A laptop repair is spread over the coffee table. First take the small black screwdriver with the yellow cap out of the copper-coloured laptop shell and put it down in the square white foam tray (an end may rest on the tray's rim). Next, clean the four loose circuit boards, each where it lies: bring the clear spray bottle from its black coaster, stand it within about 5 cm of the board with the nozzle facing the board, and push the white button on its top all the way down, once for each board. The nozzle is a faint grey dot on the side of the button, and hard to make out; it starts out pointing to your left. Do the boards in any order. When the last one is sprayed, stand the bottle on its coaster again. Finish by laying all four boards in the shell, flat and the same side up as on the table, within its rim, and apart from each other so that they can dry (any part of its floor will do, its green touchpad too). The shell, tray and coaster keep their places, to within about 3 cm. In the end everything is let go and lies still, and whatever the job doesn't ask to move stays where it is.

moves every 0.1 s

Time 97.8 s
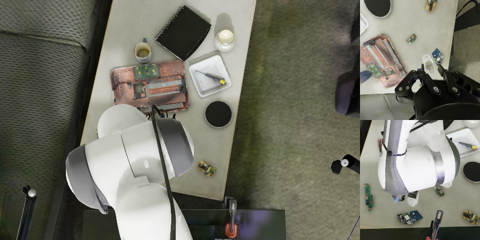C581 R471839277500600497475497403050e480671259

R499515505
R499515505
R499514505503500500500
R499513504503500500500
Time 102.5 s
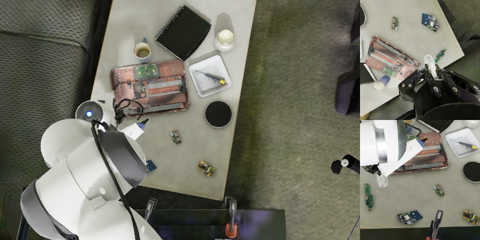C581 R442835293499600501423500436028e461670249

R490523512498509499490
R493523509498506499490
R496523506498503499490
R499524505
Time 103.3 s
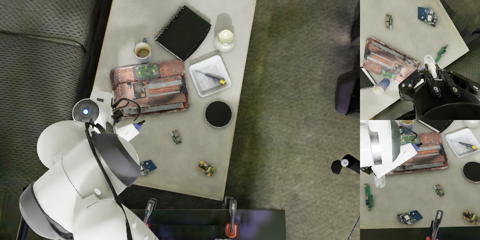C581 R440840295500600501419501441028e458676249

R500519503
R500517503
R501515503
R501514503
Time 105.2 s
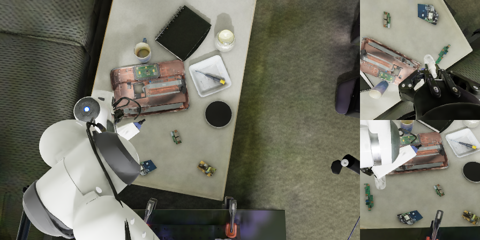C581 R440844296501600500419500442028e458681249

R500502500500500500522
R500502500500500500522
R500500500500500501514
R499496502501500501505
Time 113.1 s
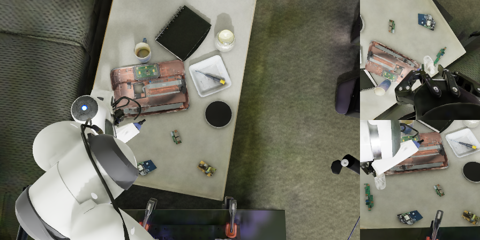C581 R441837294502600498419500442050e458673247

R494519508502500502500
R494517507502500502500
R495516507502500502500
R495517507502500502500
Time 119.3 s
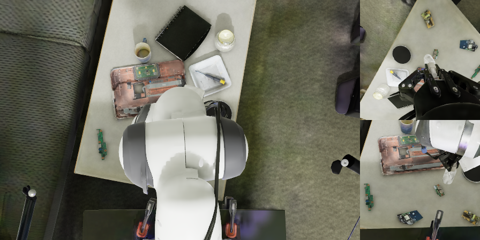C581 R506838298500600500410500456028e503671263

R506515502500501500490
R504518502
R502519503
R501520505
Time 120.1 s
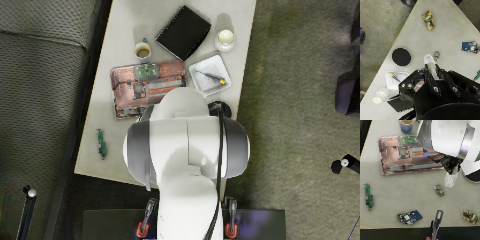C581 R507841297500600499410500456028e504673264

R501515508
R501514507
R501513507
R500512507
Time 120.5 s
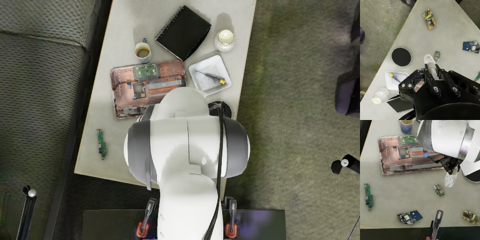C581 R507842298500600499410500456028e505675264

R500511506
R500509504
R500505502
R500502501
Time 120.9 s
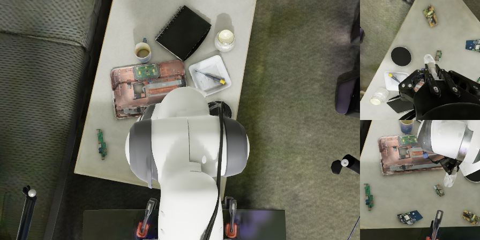C581 R507844299500600500410500456028e505677265

hold
hold
R500501500500501500522
R500501500500501500522
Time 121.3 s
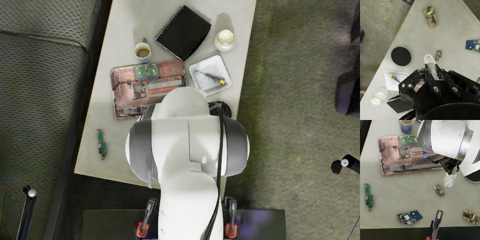C581 R507844299500600500410500456032e505677265

R500501500500501500522
R500500499500501500514
R500498499500500500505
R499497499
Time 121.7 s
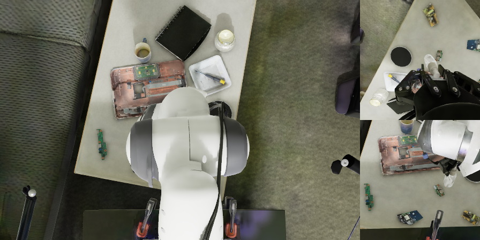C581 R507846299500600500410500457050e505678265

R499496499
R499496499
R500496499
R500496499
R500496499
R500496499
R500485498
R501474496
R500461496
R500451495
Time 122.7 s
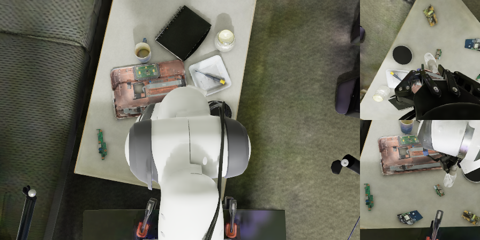C581 R507840300500600501410501457050e505673264

R500454494
R500460492
R500477491497500500460
R500493491497500500460
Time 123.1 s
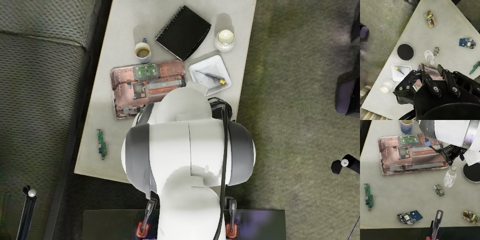C581 R507830301500600503410501456042e505664261

R500502492497501500460
R500506493497501500463
R500506495497500500474
R500506496497500500484
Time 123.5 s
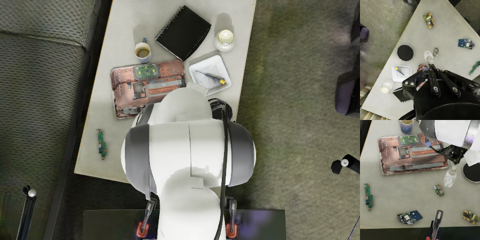C581 R507830300500600502410501457003e505663261

R500506496497500500494
R500506496
R500506497
R500506497
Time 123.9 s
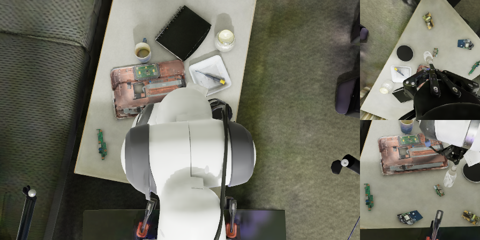C581 R507830299500600501410500457000e505664261

R501505498
R501504500
R500506502
R499507503
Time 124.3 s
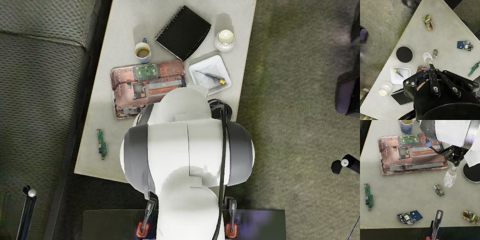C581 R508831298500600499410500456000e505664261

R499509502
R500509500
R501509500
R501509499
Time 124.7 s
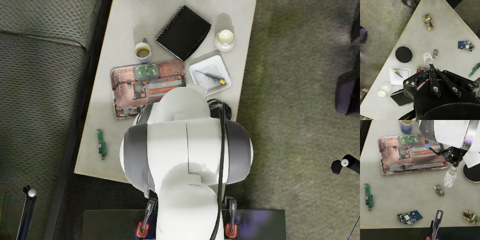C581 R507833298500600499410500456000e504666262

R501509499
R501508499
R501507499
R501506499
R501506499
R501506499
R501506498
R501506498
R501506498
R501506498
R501506498
R501506498
R501506498
R501506498
R501506498
R501498498
R501490498
R501486499
R501483499
R501483499
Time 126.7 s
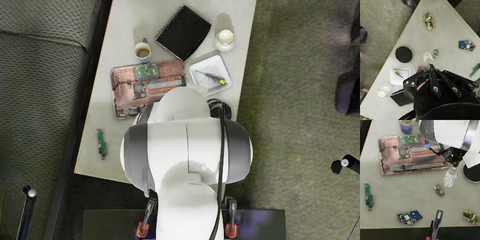C581 R507833299500600499410500456000e504666262

R501484498
R500485497500501500540
R500486496500501500540
R500488496500501500540
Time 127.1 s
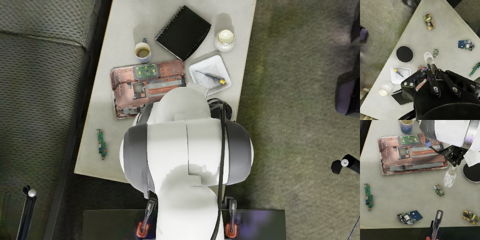C581 R508831299500600500410500457018e504665261

R499491497500500500537
R499494498500500500527
R499497499500500500517
R499499500500500500508
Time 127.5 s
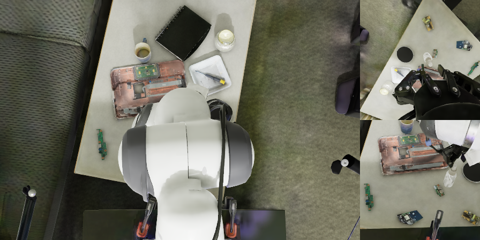C581 R508829298500600500410500457050e504662261

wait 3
R500501501
R500501501
R500501501
R500501501
R500512501
R500522501
R500522501
R500528503
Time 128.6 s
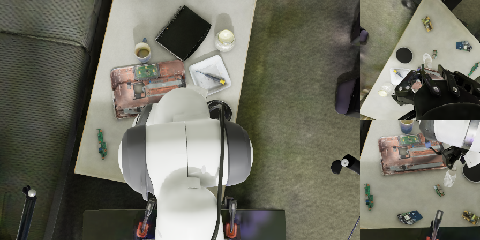C581 R507831297500600499410500457050e504664261

R500529505
R500529506
R501526506
R501524507
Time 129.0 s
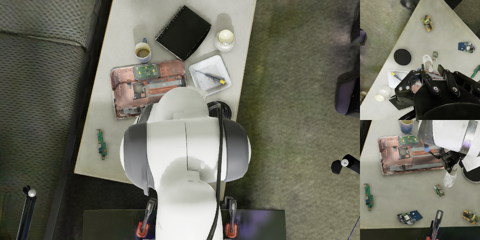C581 R507836296500600497410499457050e504669263

R501521507
R501520507
R501517507503499500500
R501517507503499500500
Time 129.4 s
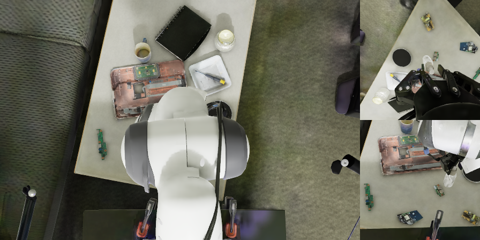C581 R507839297500600497410499457050e504672264

R501517507503499500500
R501516507503499500500
R501515507503499500500
R501513506503499500500
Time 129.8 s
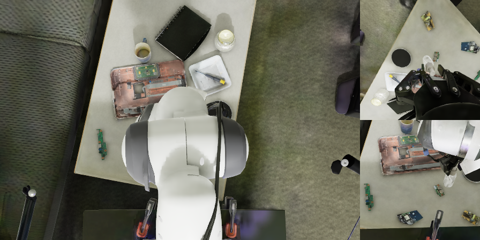C581 R507841297500600497410499457050e504674264

R501511506503499500500
R501510506503499500500
R501509506503499500500
R501509506503499500500
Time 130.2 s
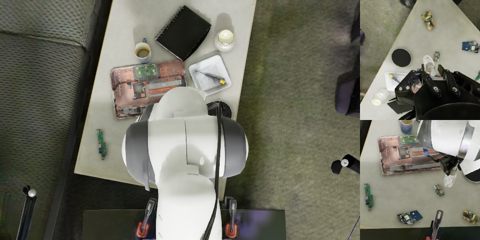C581 R507842297501600498410500457050e504675264

R501508504
R500507503
R500504502
R499501502
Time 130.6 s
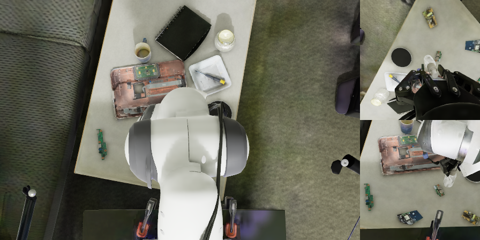C581 R508844298501600499410500457050e505677265

hold
R499498500
R499498499
R500498499
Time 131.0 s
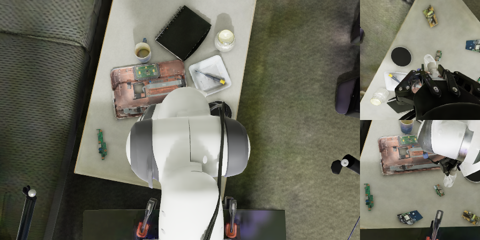C581 R507844299500600500410500456050e505677265

R500498498
R500498498
R500498498
R500498498
R500498498
R500498498500500500460
R500498498500500500460
R500498499500500500460
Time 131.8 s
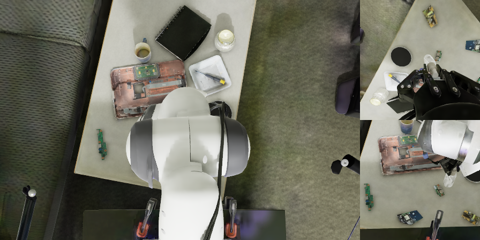C581 R507844298500600500410500456032e505677265

R500498499500501500464
R500498500500501500472
R500498500500501500472
R500498500500501500472
R500498500
R500498500
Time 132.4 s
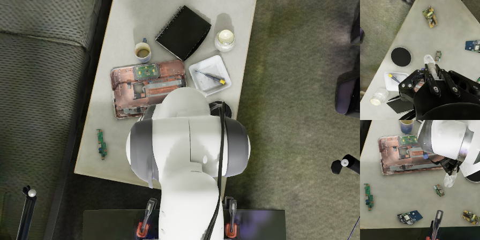C581 R508844298500600500410500456028e505677265

hold
hold
R502490498500498500490
R504481496500496500490
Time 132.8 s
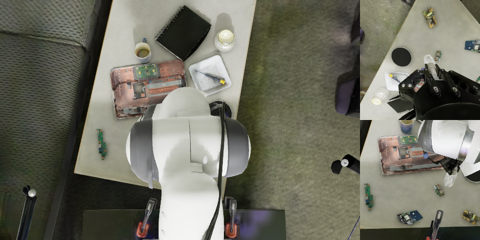C581 R508843298500600500410500457028e506676265

R514480485500490500490
R524481475500483500490
R526486473500483500490
R530492468499481501490
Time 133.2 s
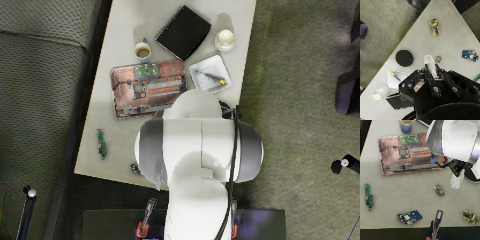C581 R514838292501600500416501446028e511671263

R530495467500479501490
R525497472500481501490
R526499471500480501490
R525500473500480500490
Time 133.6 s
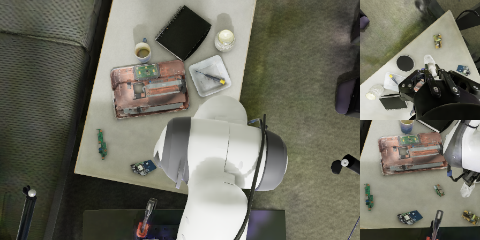C581 R522838283500600500427500432028e520670262

R523500476500481500490
R522504479500483500490
R520506483500485499490
R517508487500487499490
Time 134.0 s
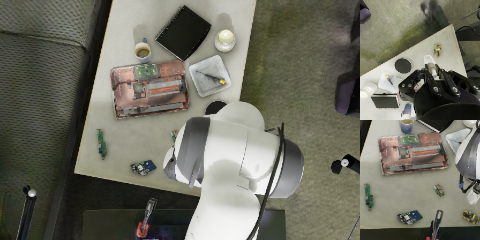C581 R528838276499600499437499422028e527670261

R513509491500490499490
R509513495500492499490
R507515498501494499490
R506518499501495499490
